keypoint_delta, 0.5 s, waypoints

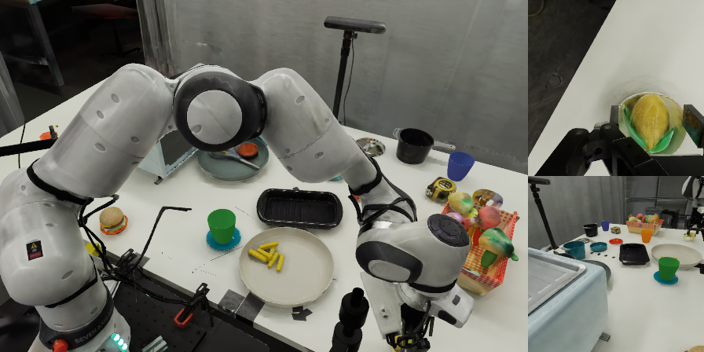R 292 833 446, -2 100 0, -10 0 100, 61. Camera 891, 0 64 76, 100 0 0

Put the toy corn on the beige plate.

R509511498507500496504500505
